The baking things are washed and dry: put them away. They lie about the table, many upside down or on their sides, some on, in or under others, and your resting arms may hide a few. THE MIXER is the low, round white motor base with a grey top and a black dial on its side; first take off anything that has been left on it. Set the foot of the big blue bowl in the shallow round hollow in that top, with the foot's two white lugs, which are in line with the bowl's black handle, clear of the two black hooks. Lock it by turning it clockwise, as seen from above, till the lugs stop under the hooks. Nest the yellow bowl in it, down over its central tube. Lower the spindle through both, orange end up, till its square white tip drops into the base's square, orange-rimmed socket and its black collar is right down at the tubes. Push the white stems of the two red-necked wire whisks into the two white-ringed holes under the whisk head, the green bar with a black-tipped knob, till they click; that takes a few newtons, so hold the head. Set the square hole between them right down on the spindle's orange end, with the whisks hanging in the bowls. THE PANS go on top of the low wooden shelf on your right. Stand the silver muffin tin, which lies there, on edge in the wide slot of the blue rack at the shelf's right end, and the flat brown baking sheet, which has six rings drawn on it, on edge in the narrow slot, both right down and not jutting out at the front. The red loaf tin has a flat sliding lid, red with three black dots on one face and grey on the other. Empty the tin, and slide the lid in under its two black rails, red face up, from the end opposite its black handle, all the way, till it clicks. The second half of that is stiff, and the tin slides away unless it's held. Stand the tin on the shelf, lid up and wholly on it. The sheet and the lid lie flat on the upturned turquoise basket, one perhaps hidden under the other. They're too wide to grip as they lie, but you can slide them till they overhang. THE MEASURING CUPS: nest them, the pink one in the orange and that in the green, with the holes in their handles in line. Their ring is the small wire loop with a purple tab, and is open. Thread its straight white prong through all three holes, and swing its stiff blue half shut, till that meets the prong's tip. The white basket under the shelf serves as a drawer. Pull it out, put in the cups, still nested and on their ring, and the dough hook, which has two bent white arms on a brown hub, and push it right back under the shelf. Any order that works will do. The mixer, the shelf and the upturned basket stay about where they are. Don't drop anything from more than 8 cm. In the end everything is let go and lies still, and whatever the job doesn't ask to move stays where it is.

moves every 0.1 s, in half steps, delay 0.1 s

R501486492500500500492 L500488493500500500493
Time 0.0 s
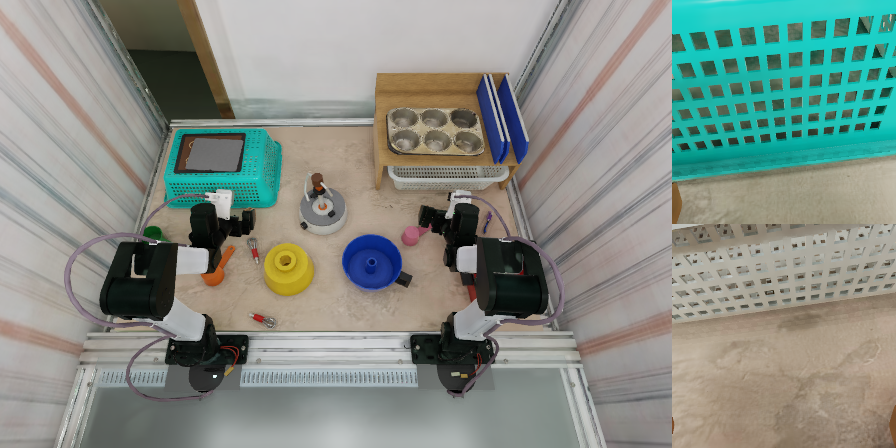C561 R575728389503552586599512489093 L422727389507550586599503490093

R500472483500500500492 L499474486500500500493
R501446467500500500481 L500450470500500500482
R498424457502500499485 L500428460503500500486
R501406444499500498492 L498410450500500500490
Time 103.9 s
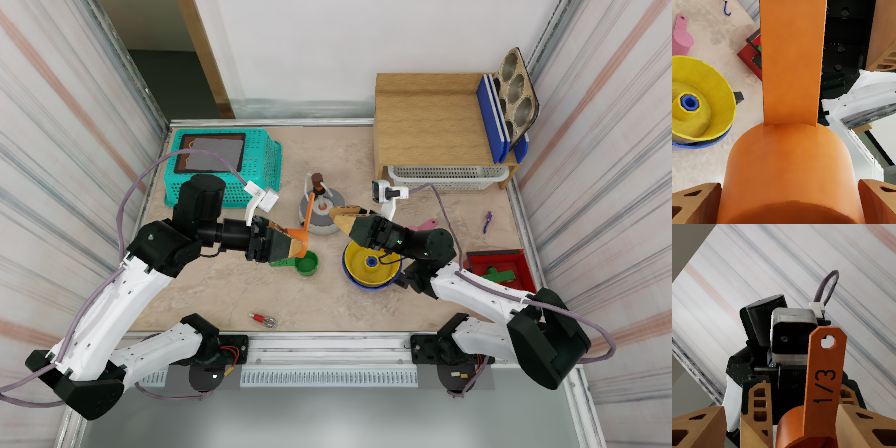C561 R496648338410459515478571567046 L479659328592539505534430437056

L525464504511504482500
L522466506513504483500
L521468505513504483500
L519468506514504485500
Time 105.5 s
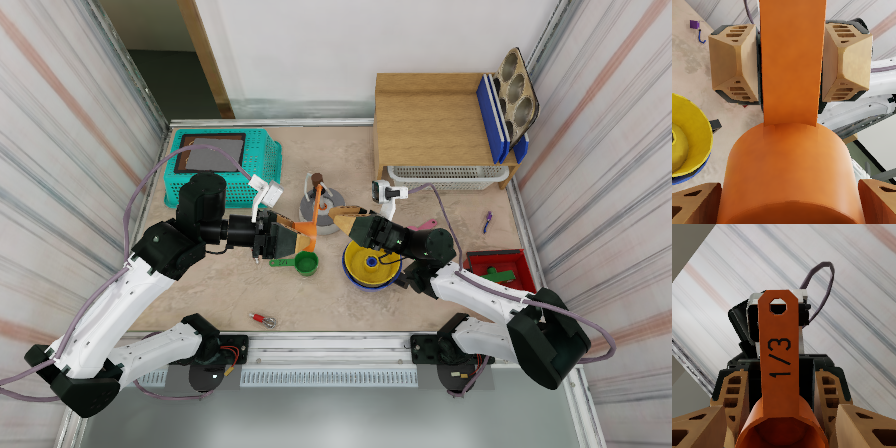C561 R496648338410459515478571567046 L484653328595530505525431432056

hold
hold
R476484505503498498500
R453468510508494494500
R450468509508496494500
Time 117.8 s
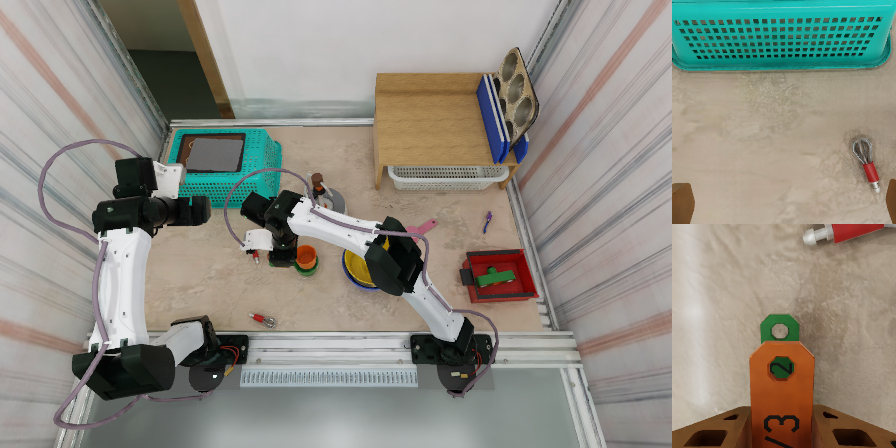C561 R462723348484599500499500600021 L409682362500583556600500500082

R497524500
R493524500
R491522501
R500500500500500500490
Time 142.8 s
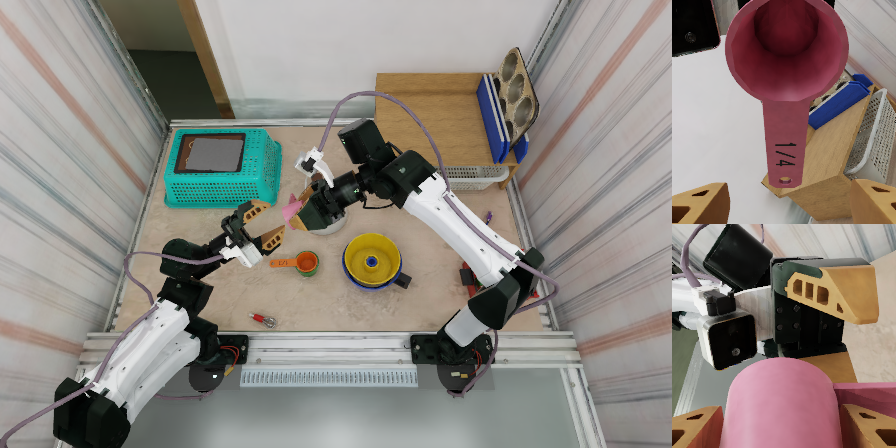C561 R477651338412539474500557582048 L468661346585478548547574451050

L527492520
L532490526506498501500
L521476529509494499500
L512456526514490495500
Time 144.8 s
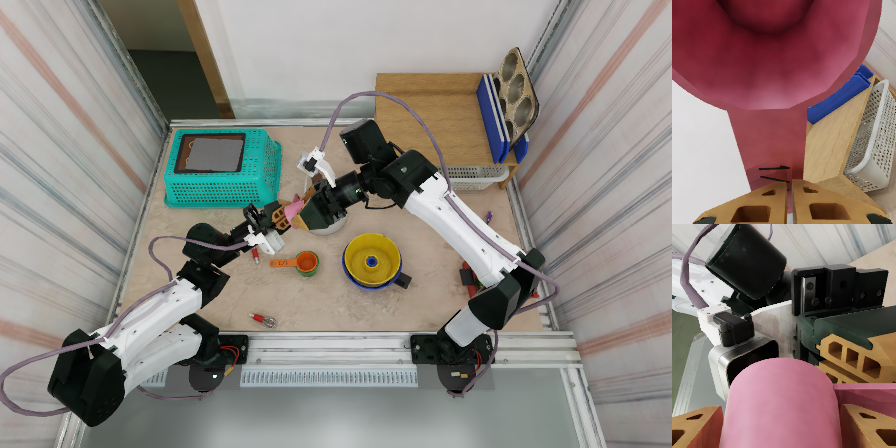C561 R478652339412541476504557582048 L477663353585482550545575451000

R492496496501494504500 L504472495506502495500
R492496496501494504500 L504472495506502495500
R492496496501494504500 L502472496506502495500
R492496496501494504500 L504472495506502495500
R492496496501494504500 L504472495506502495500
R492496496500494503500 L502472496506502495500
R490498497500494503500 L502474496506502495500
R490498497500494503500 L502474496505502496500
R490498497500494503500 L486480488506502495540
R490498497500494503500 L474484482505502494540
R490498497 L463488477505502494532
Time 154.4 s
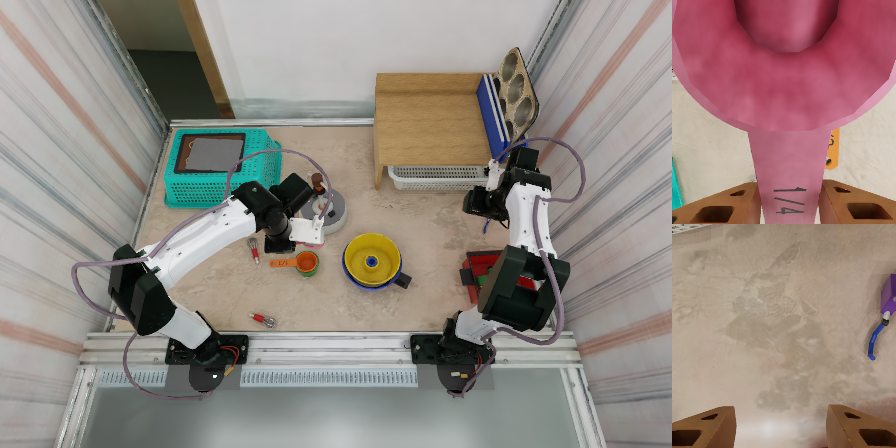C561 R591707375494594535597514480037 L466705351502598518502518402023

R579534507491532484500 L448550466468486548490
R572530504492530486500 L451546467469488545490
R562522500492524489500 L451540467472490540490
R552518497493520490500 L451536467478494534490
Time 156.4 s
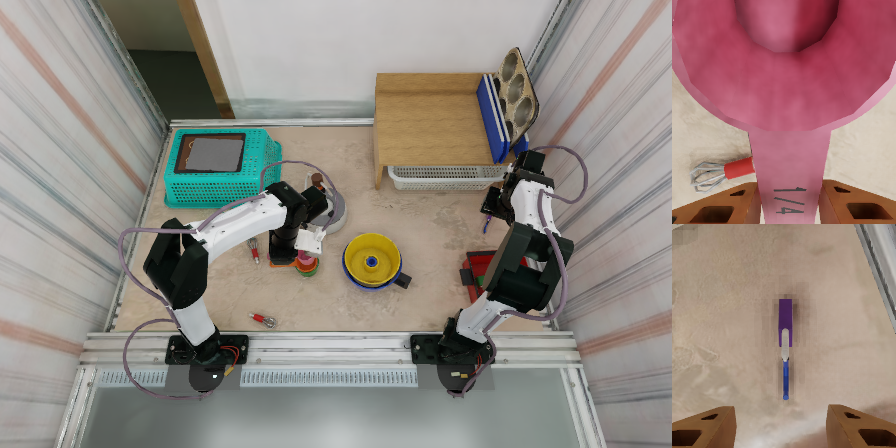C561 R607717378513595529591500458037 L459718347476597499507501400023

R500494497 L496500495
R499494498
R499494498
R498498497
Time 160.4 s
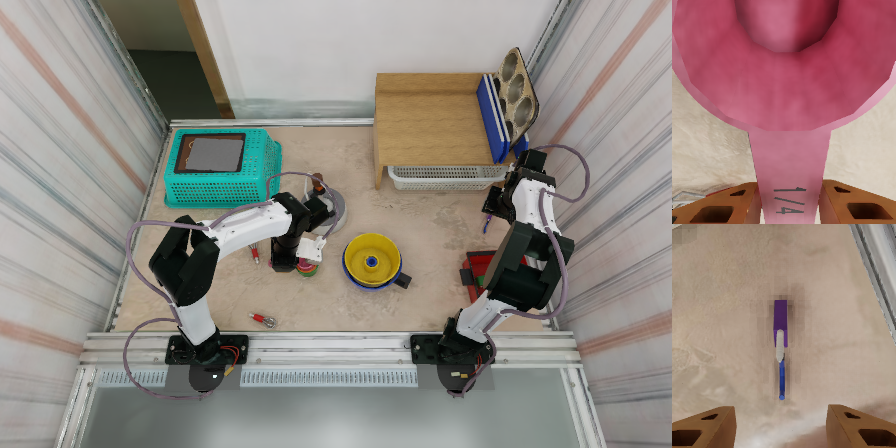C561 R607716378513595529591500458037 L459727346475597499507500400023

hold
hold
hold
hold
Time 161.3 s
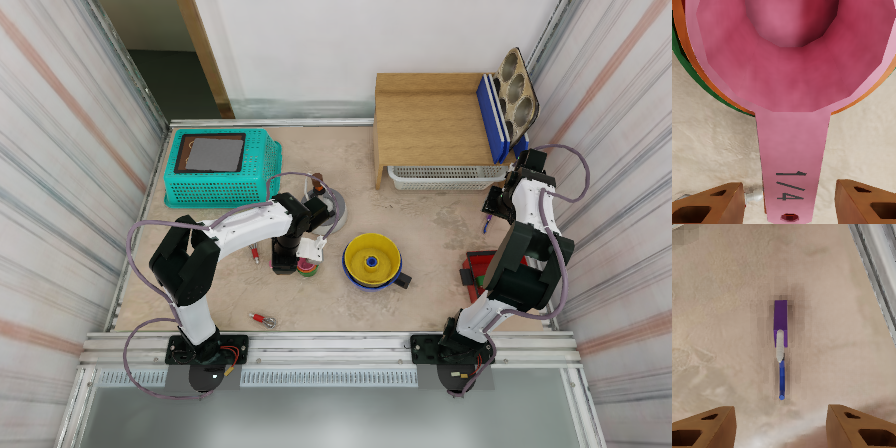C561 R607716378513595529591500458037 L459727347475597499507501400037

hold
hold
hold
L500496500
L500496500
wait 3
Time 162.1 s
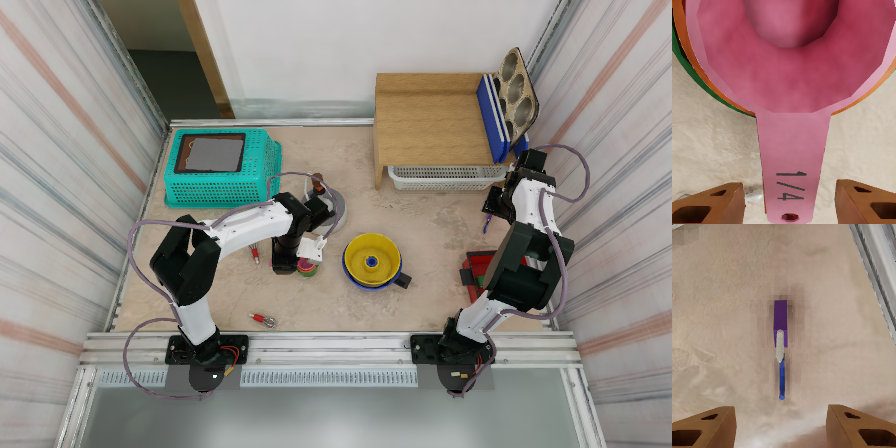C561 R607716378513595529591500458037 L459727347475597499507501400037

hold
hold
R503524510500502500495
R504542519500502500495
R505546521
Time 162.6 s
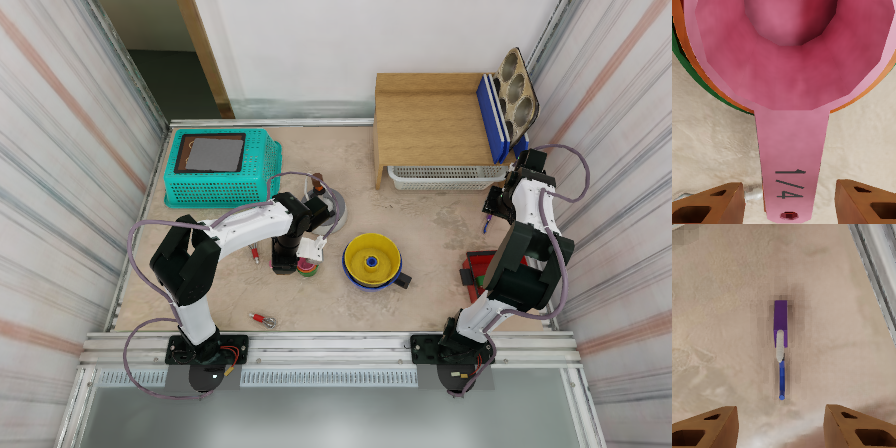C561 R608716378513595529591500458034 L459727347474597499507501400037

R505558524
R505564524
R505564524
R504550519
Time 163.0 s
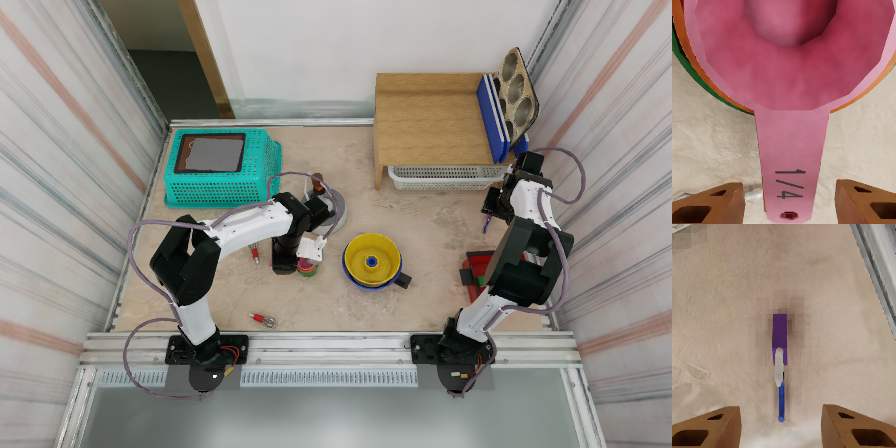C561 R609721380513595530591500458033 L459727347474597499507501400037

R503544518
R503542515
R502548513
R500552510494502502500
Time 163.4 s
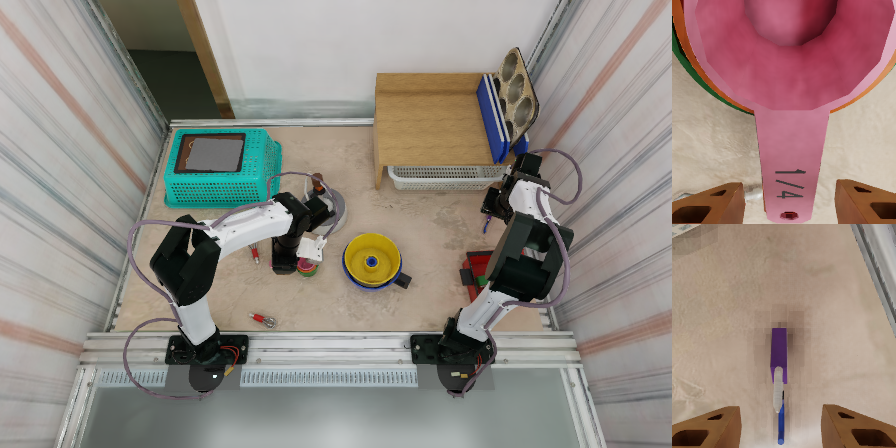C561 R609723382514594531591501458033 L459727347474597499507501400037

R500552510494502502500
R500550510
R500544510
R499540506
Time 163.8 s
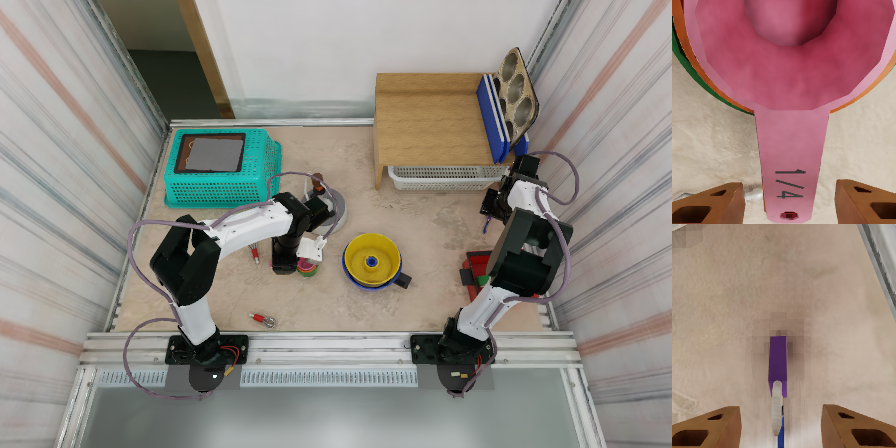C561 R610726383514594530590501457033 L459727347474597499507501400037

R498536504
R497534502496500501468
R497534502496500501468
R497534502494500502488
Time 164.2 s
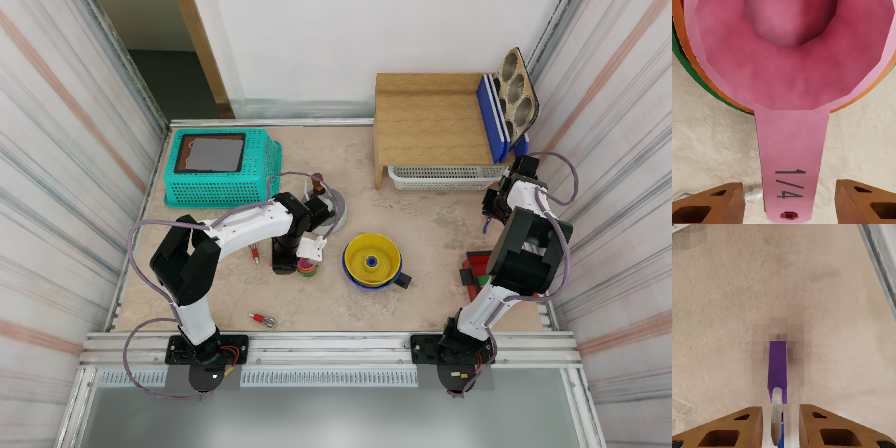C561 R610727384514594531590501457008 L459727347474597499507501400037

R496532501494500502500
R495532496492500503500
R494532495492502503500
R494532495492500503498
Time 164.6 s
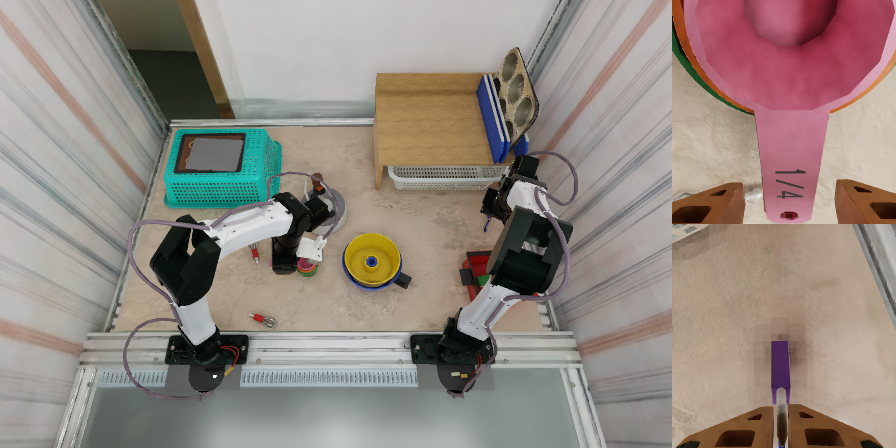C561 R610727385514594532590501457004 L459727347474597499507501400037

R494532495492500503498
R492532493492500503498
R492532493491500504498
R493532490491500504498
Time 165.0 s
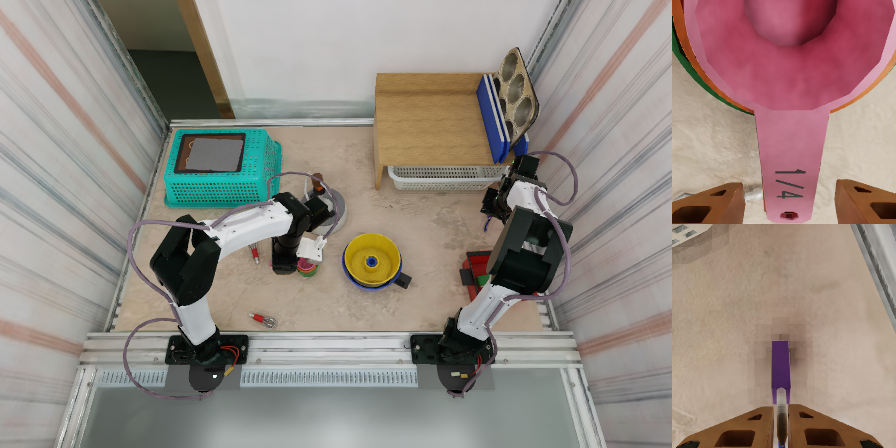C561 R611727385515594532590501457004 L459727347474597499507501400037

R491532491491500504498
R491532491491500504498
R493532490491500504498
R493518490491500504498 L500484497499498498500
R490506490491500504498 L499470496
R490484490491500504498 L500442493498496494500
R489462488492498503498 L499420488497494492500
R466446480502486503498 L494410472492488479500
R444434474516472501498 L490408455486480468500
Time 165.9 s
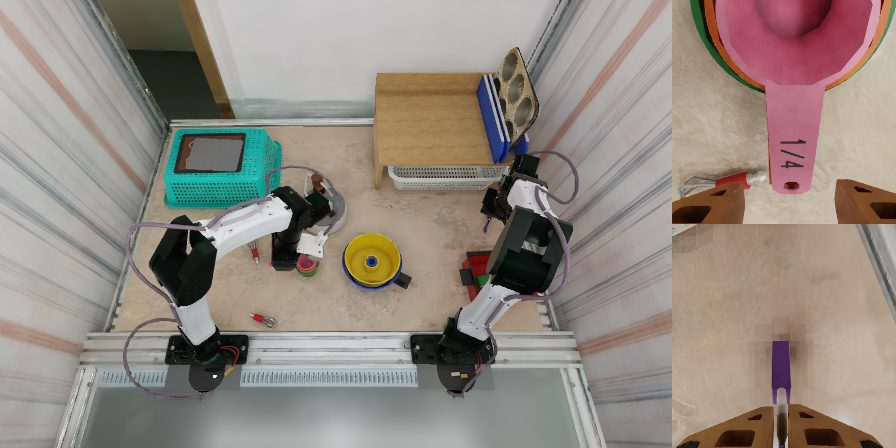C561 R610726384514595530590501457004 L460721347476597498508500400037

R422430465526460501498 L483416440480474460509
R410434465531452502498 L488424437478472457509
R409442475536448501498 L494432435477472455507
R410446482538446502498 L499438434474472454500
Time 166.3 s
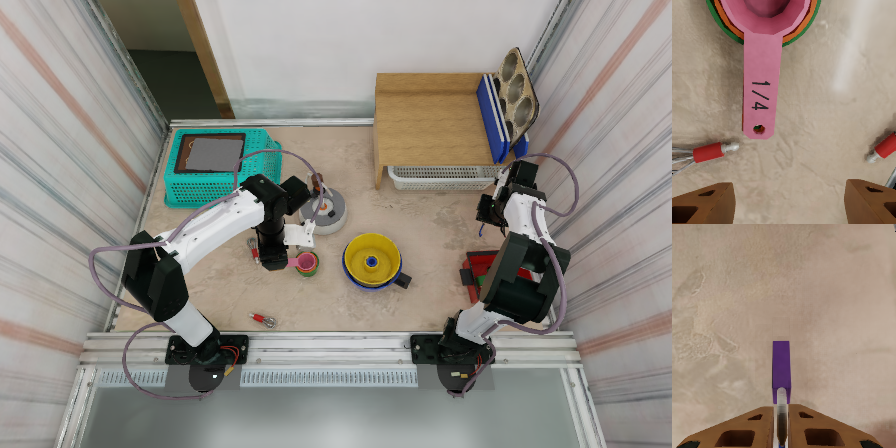C561 R601719376509592539595504471004 L458708342494599491519493402046

R409444485540446500498 L504440435474472454500
R409442487543444501498 L508442437473474453500
R408440486543444501498 L516442441473474453500
R407442484543444501498 L523440446472474451500
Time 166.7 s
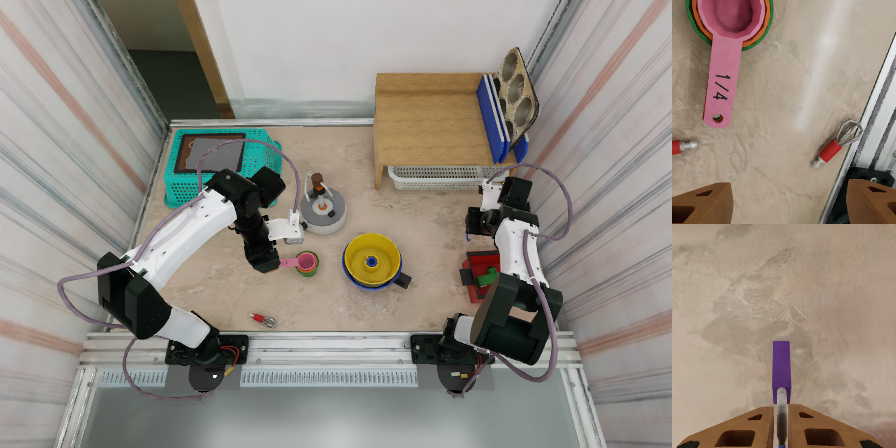C561 R587713370496584555600507496003 L458698335520597483530478407047

R405440483543444501498 L533440454472474451500
R404440481544444503498 L539436462472474448500
R405440478544444503498 L548430470475472449500
R402442475544442503498 L555424480478472447500
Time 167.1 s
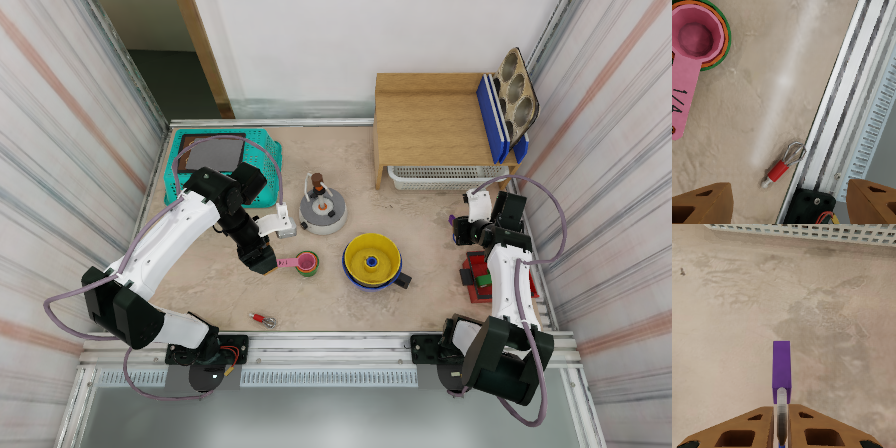C561 R576708366484575564598507517003 L460692331538589476536462415047

R401442473543442501498 L562418487480472445500
R400440472543442501498 L568412498480472443500
R402440470543444501498 L571412505485472442500
R404442466542444504498 L573412511487472442500
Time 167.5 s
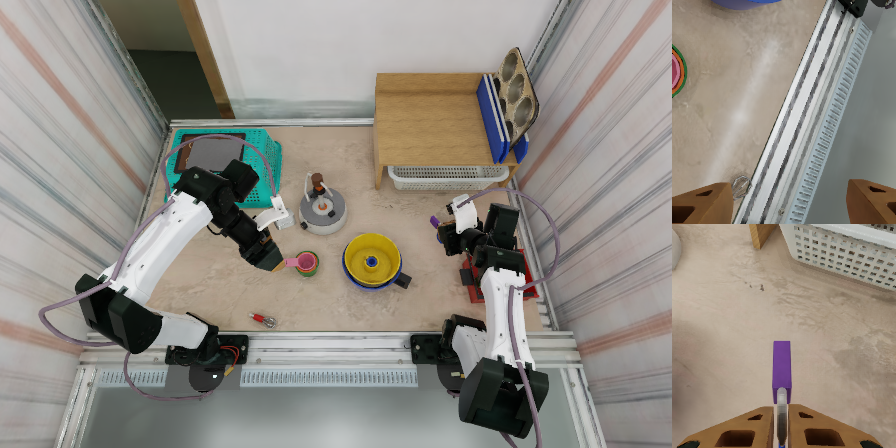C561 R563702361467563570591502541003 L467684329557577473539445426047

R404442464542444504498 L567416513493474446500
R406442463542444504498 L561420512492478449500
R404442461544444503498 L551434509495482456500
R404440461544446503498 L545448507494486462500
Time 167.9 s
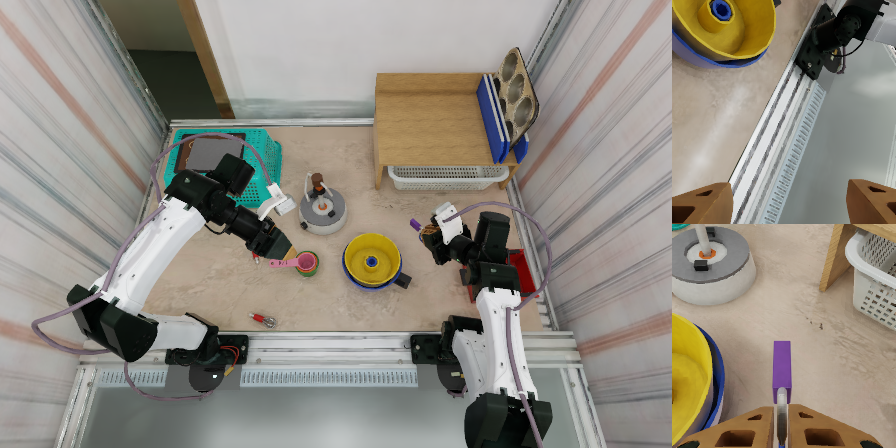C561 R550697355449552569579495562003 L474675331574563478538433436047

R406440460544446503498 L535460504498492470500
R409440460544448503498 L527466503501496474500
R413440459544450503498 L521472502503500478500
R415440458545450504498 L516476498506502481500
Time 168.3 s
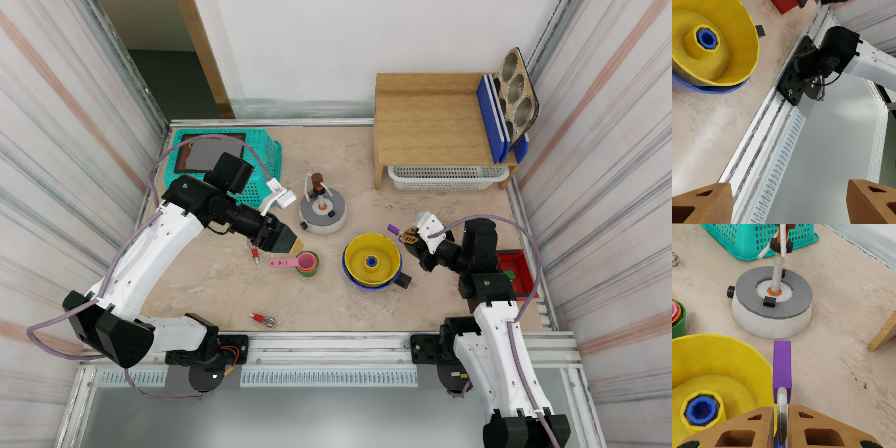C561 R536691349432541561561484578003 L478672332580557481537428442047

R415438458545450504498 L514478495507504482500
R416438457546450506498 L512480493508506484500
R416434457546450506498 L512480493508506484500
R419434457548452507498 L509482496508504487500
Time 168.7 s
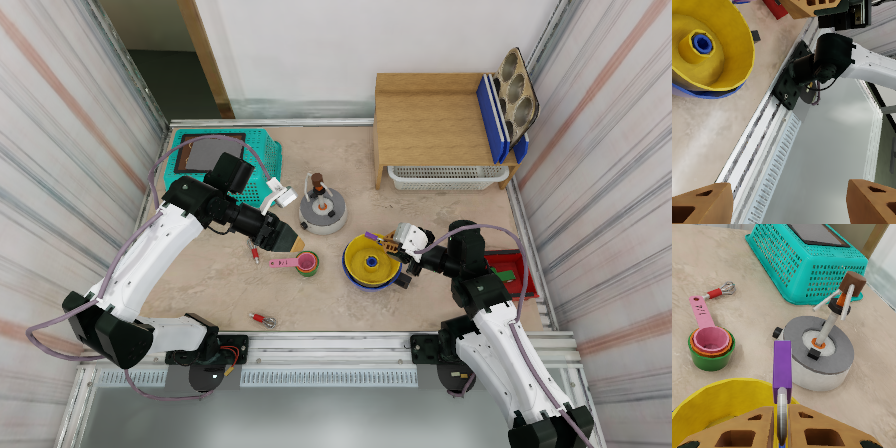C561 R523686342418532548540471587003 L479671332582554481535427442047

R419438457546452506498 L507486500507502490500
R418436459546454506498 L504494502505502494500
R424432461546456509498 L502498503
R435426468544462510498
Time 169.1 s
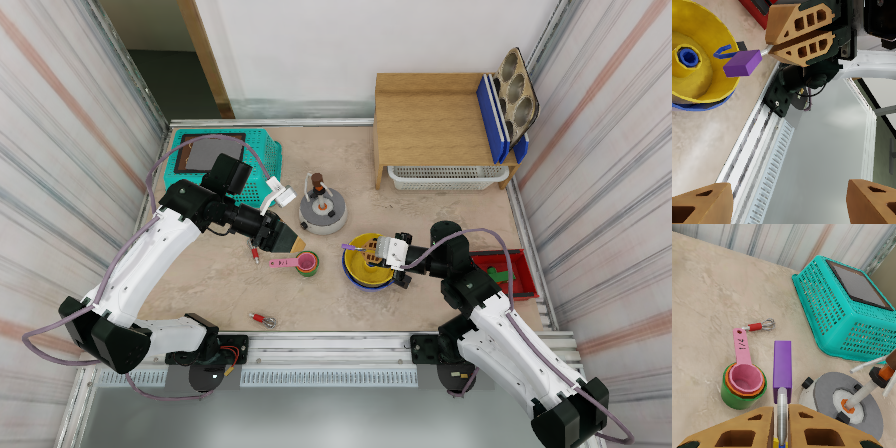C561 R509683334408526528515458590003 L480668332585550482530427439048

R450420479542470514498
R457420479539474513498 L500504503
R463426477535476514498 L500504503
R466432478531476512498 L500504503
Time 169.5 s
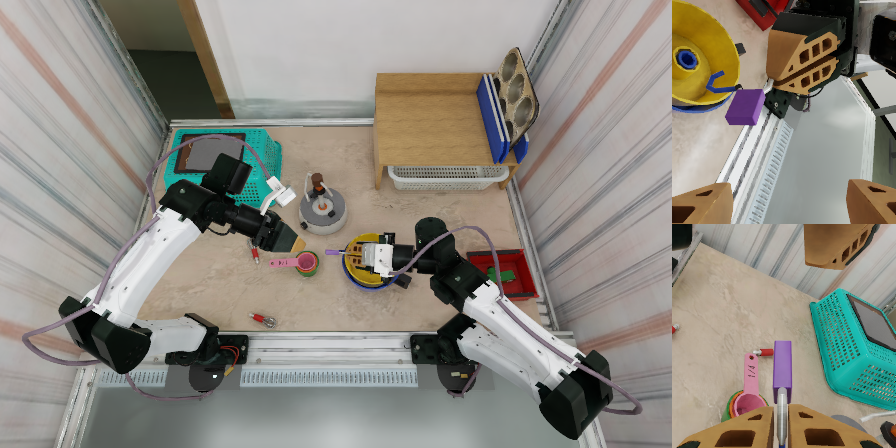C561 R502680333405524520506450586003 L480668332585550482530427439048

R473436480528480514498 L500504503
R476438481527482513498 L500504503
R477440479524482512498
R476440481524482512498
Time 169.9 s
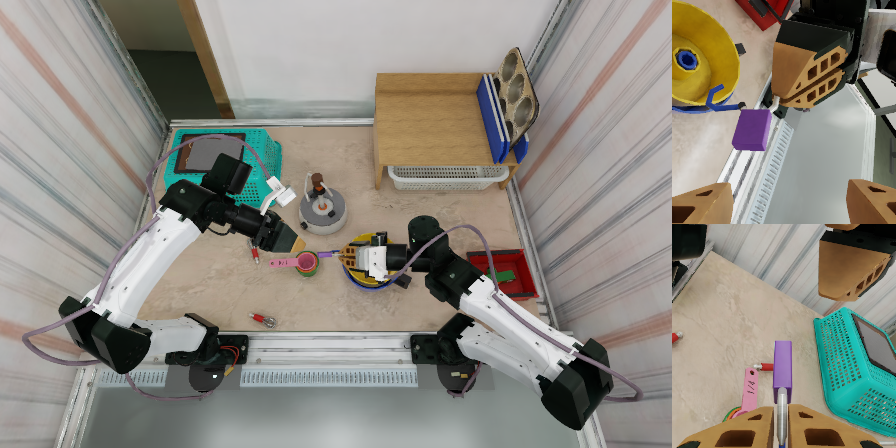C561 R499679331404523515500445583003 L480668332585550482530427439048

R481442484521484512498
R484444485519484513498
R485444483519486513498
R487446485517486513498
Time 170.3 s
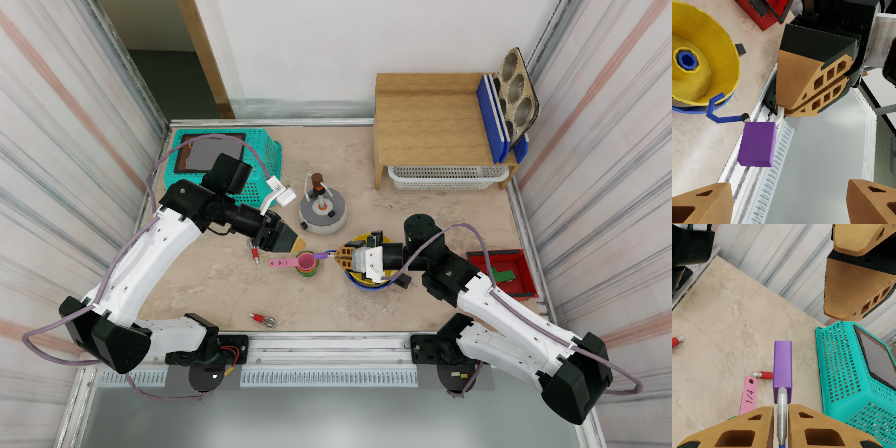C561 R497677330403522512497442581003 L480668332585550482530427438048

R489448485517488513498
R492450489514490512498
R495450489514490512498
R495450489514490512498
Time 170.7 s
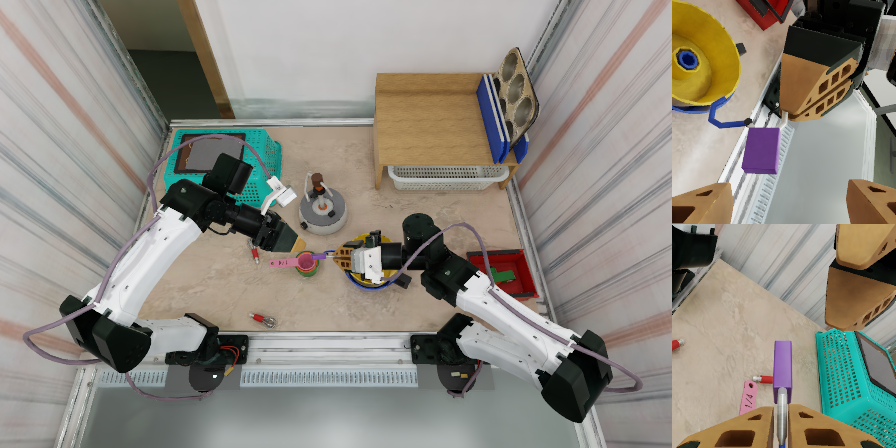C561 R496677330403522511496441581003 L480669332585550481530427439048

R495450489514492512498
R494458492513494511498
R497474492508496507498
R498488494505496504498
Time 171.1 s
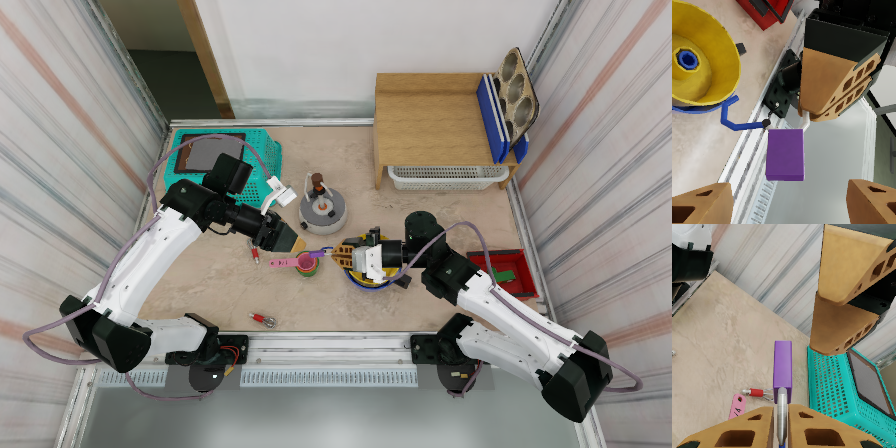C561 R495672329402517509496437577004 L480669332585550481530427439048

R500494497
hold
hold
hold
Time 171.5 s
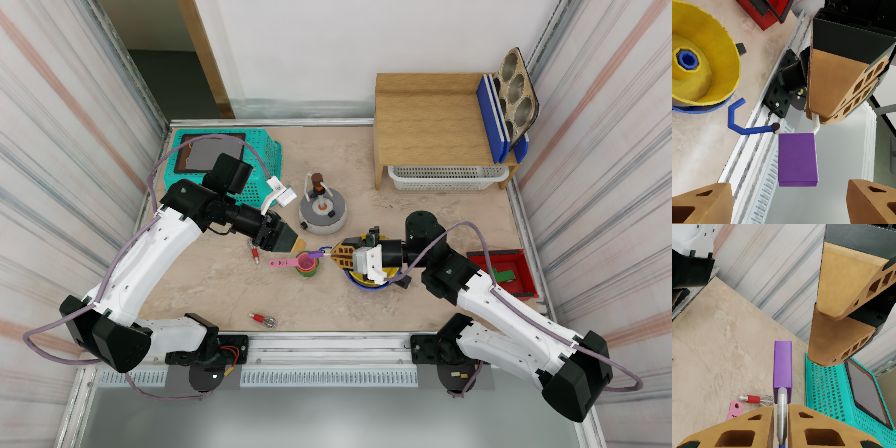C561 R495671328402516508496436577004 L480669332585550481530427439048

hold
L511508487496500498500
L517516480493502498500
L521518477493502498500
L521506485
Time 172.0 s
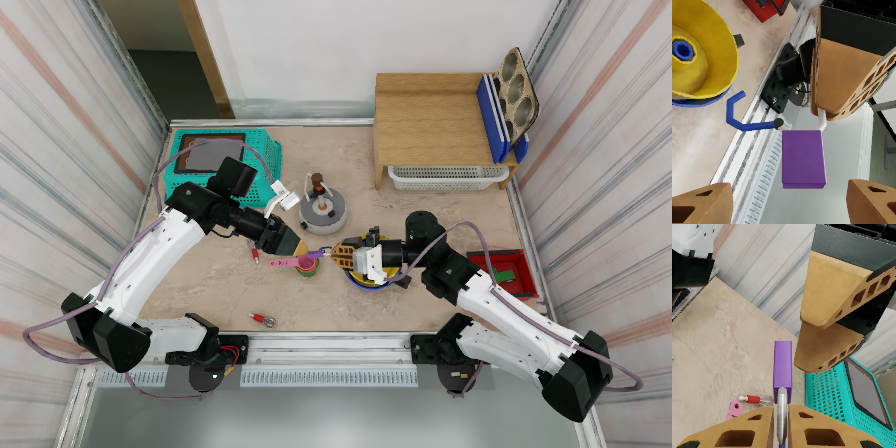C561 R495671328402516508496436577004 L481672330584550478530425441048

L521496492504498492500
L515490497507496492500
L515492497507496492500
L516492498508496494500
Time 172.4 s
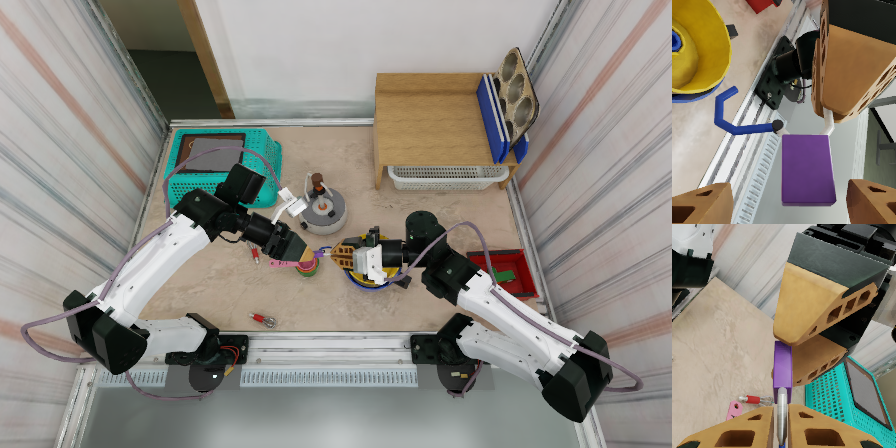C561 R495671328402516508496436577004 L484674328584550476529423443048

L515494497506498495500
L516494498506496495500
L516494501506496495500
L514496499506496495500
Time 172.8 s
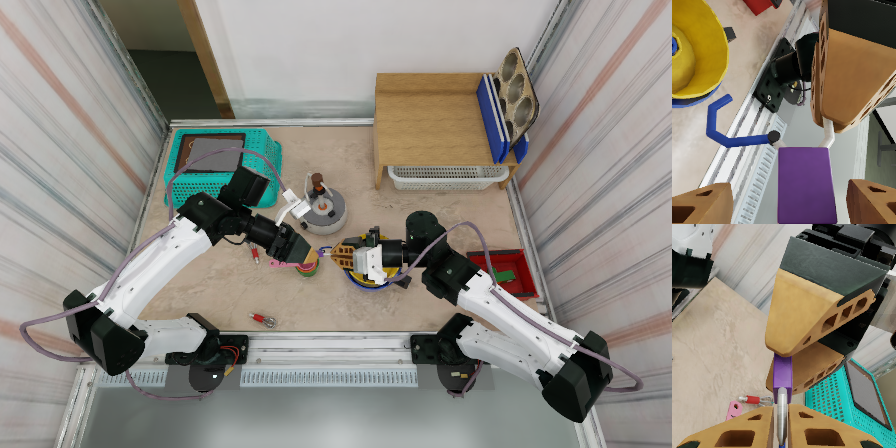C561 R495671328402516508496436577004 L486675327584550477529424443048

L510492500508496494500
L506490501507496492500
L504486502507498492460
L503484500507498492460
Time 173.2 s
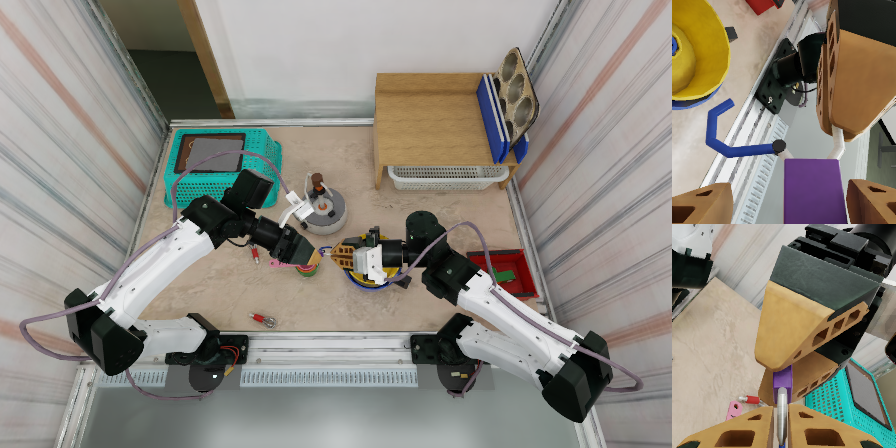C561 R495671328402516508496436577004 L488676327584549476529423443038

L501488502506498495471
R499496498 L498492504506496498480
L498492504506496498480
L498494504506496498480
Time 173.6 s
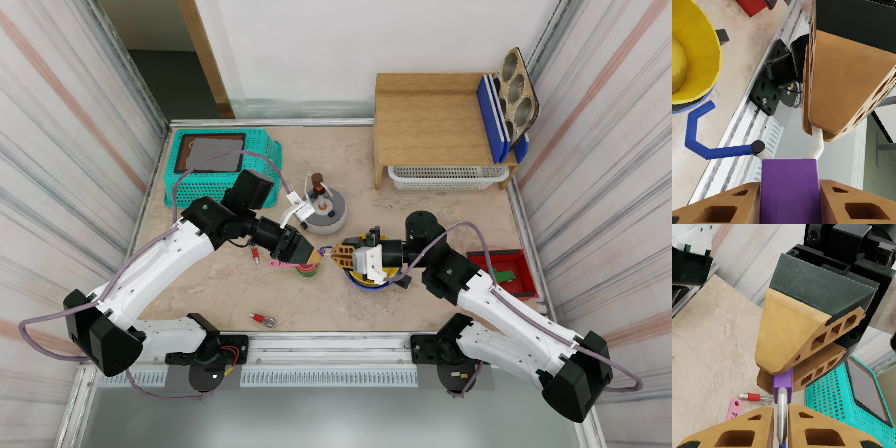C561 R495671328402516508496436577004 L488675326584548476528423442021

L498494504
L498496504
L499496506
L499496506
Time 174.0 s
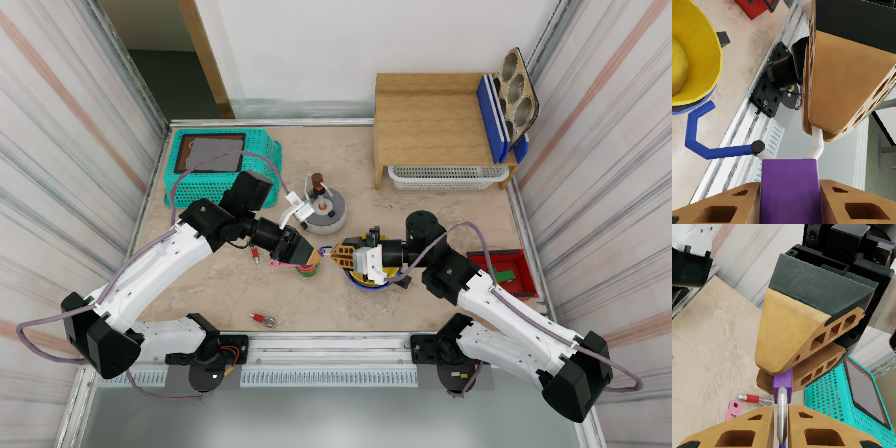C561 R495671328402516508496435576003 L488675326585548477528424442021

L499496506
L499496506
L499496506
L501498504
R500502500497502500528 L500498503
R500502500497502500528 L500498503
R501502502497502500520
L504502495
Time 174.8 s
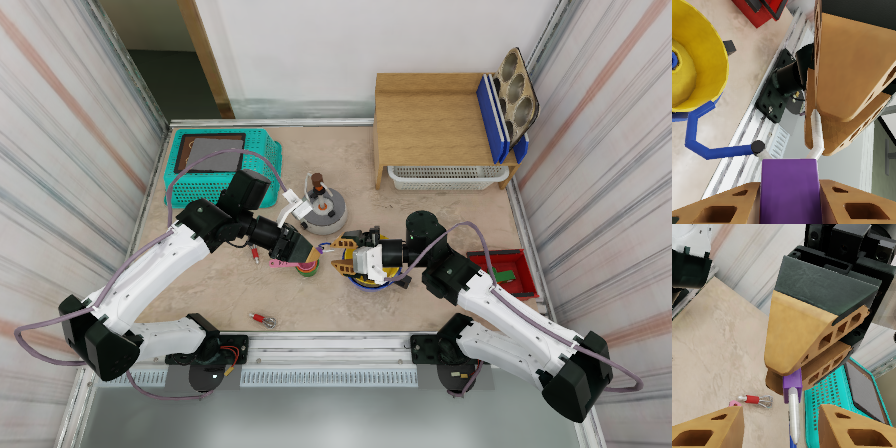C561 R495671328402516508496436577030 L488674328585549481529426440021

L502502493496504501490
L502502493496504501490
L502502493496504501490
L502502493496504501490
L502502493496504501490
L502502496
L502502496
